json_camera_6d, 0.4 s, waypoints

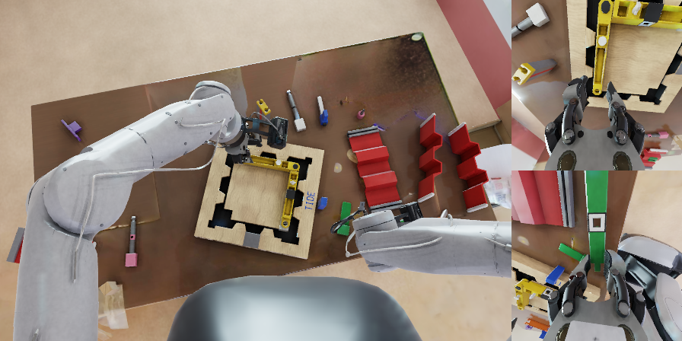R 280 165 935, 21 13 97, 30 93 -19, 25. L -15 -45 960, 31 29 91, -10 96 -27, 33. Camera 1005, 0 -28 -96
{"right": {"position": [0.280, 0.165, 0.935], "rotation": [0.931, -0.333, -0.152, 0.303, 0.934, -0.191], "gripper": 0.025}, "left": {"position": [-0.015, -0.045, 0.960], "rotation": [0.945, 0.009, -0.327, -0.102, 0.958, -0.267], "gripper": 0.033}}

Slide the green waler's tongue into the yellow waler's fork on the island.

{"right": {"position": [0.217, 0.104, 0.916], "rotation": [0.875, -0.482, -0.055, 0.482, 0.853, 0.200], "gripper": 0.000}, "left": {"position": [-0.004, -0.072, 0.904], "rotation": [0.878, -0.407, -0.252, 0.332, 0.897, -0.292], "gripper": 0.033}}
